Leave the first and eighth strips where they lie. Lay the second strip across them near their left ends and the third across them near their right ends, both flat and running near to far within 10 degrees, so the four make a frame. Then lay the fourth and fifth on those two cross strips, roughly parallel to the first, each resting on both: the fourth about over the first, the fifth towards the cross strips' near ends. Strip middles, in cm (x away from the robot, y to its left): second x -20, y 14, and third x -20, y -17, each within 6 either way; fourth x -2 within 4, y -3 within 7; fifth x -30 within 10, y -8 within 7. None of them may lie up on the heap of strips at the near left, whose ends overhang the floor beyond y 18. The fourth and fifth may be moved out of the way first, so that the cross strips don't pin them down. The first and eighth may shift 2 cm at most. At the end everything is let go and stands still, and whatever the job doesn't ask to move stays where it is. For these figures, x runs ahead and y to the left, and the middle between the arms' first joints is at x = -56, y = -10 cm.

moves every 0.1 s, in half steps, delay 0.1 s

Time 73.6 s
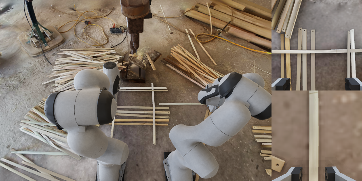C558 R631780398500600500503500600031e607640333 L461740398500600500502500600076e455615308

R496522498
R496522500
R496522502
R496520502
R496516504
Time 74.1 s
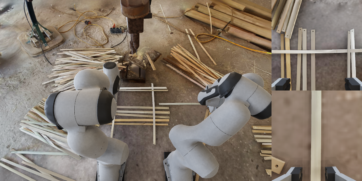C558 R631782398500600500502500600031e607641334 L461740398500600500502500600076e455615308

R498514504
R498512504
R498512504
R498512504
R500510504
R500508504
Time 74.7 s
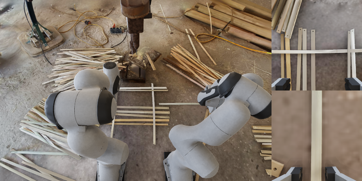C558 R630783398500600500503500600031e607641334 L461740398500600500502500600076e455615308

R502504504
R502504504
R502502504
R502502504
R502504504
R502504504
R502502504
R502504504
R502502504
R502504504
R502506504
R502508504
R502506504
R502506504
R502506504
R502506504
R502508504
R502508504
R502506504
R502506504
